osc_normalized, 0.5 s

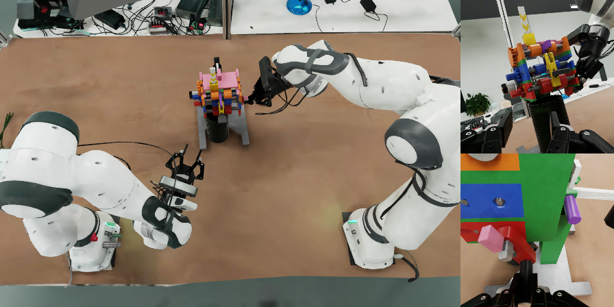R 465 -84 199, -4 68 -73, 100 9 2, 17. L 247 134 214, 92 -36 15, -31 -92 -26, 44. Camera -177 3 1172, 39 0 -92, -1 -100 0

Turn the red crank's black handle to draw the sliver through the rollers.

[0.042, 0.005, 0.048, 0.004, 0.009, 0.008, 1.00, 0.000, 0.000, 0.000, 0.000, 0.000, 0.000, -0.06]
